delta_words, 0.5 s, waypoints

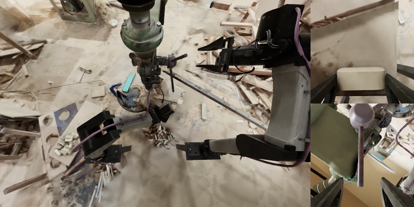R 167 296 286, -85 41 32, -2 58 -81, 49. L 59 708 197, 26 87 42, 85 0 -53, 62. Camera 731, 1 94 35, 100 -1 0

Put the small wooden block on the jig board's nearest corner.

R tipaway 0 open 1 L tipaway 0 open 28
